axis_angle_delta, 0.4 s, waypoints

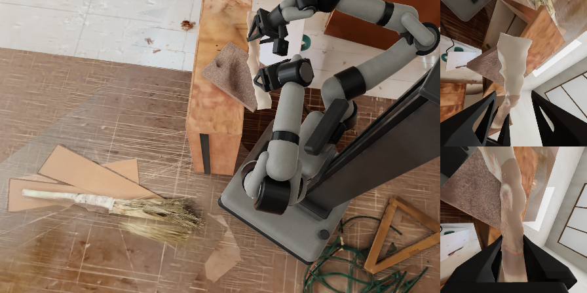R 319 -158 756, 42 43 -80, 60 53 60, 34. L 222 -65 753, 57 3 -82, 41 86 31, 64. Camera 42 448 1743, 17 -25 -95, -83 -55 0

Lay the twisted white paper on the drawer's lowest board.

right position: -3.9 -8.9 -2.8; rotation: -0.16 0.85 0.50 9.7; gripper: 0.0
left position: -1.5 1.6 4.6; rotation: -0.80 -0.40 -0.45 9.7; gripper: 6.5
